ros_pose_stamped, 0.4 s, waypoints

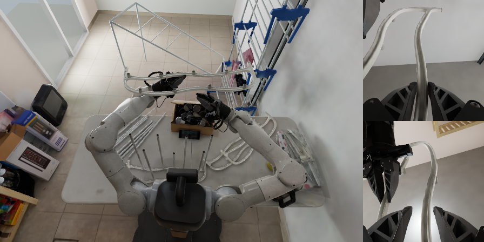R 384 -61 730, 11 83 55, -95 -6 29, 31. L 470 21 767, 8 -80 60, 100 10 0, 14. Camera -193 -2 1379, 56 2 -83, 6 -100 1
right_pose: {position: {x: 0.3844, y: -0.0608, z: 0.7303}, orientation: {x: -0.244, y: 0.407, z: 0.688, w: 0.550}}
right_gripper: {position: 0.0312}
left_pose: {position: {x: 0.4699, y: 0.0207, z: 0.7672}, orientation: {x: 0.302, y: 0.332, z: -0.601, w: 0.662}}
left_gripper: {position: 0.0143}

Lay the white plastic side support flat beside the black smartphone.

right_pose: {position: {x: 0.3612, y: -0.0530, z: 0.7289}, orientation: {x: -0.148, y: 0.489, z: 0.712, w: 0.481}}
right_gripper: {position: 0.0316}
left_pose: {position: {x: 0.4636, y: 0.0277, z: 0.7651}, orientation: {x: 0.304, y: 0.332, z: -0.599, w: 0.662}}
left_gripper: {position: 0.0000}
